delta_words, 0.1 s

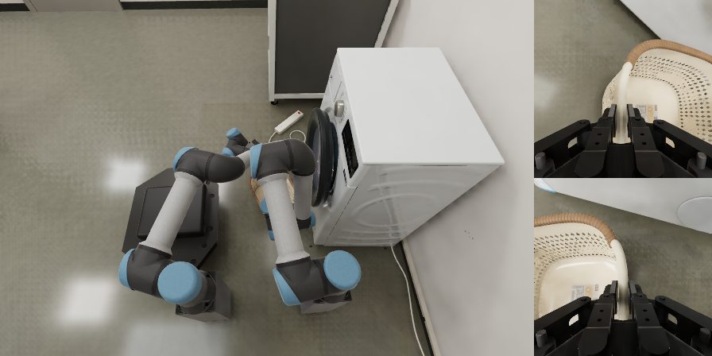R 83 1316 619, 31 87 38, 40 24 -88, 11. L -41 1325 894, 55 79 -26, 36 -51 -78, 11. Camera 1503, -1 85 53, 100 1 0

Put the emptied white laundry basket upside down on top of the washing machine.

R up 26 near 1 tipaway 1 ccw 2 close 11 L left 12 up 24 near 7 ccw 2 tipright 1 close 11
